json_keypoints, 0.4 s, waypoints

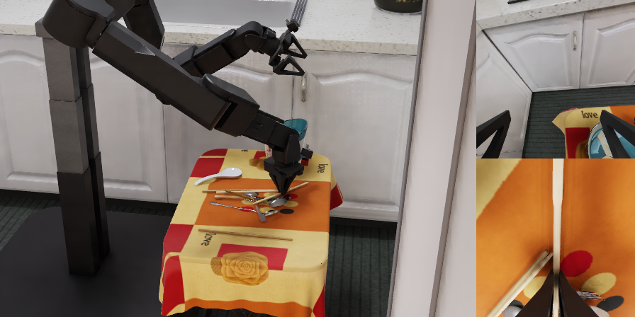R 589 17 17, 0 0 -100, 76 -65 0, 5. L 608 277 305, 85 11 -51, 2 -98 -18, 99. Base. Camera 756 -1800 1052, -14 88 -46, 99 16 0
{"right": {"points": [588.6, 16.1, 137.2, 579.7, 24.6, 17.2, 598.5, 8.7, 17.2]}, "left": {"points": [506.0, 263.8, 366.3, 609.4, 218.0, 294.5, 607.4, 335.4, 315.7]}, "base": [0.0, 0.0, 0.000]}

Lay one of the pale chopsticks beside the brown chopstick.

{"right": {"points": [584.0, 20.8, 143.5, 576.0, 26.2, 23.5, 591.3, 13.3, 23.6]}, "left": {"points": [505.9, 263.9, 366.1, 609.5, 218.0, 294.4, 607.4, 335.4, 315.5]}}
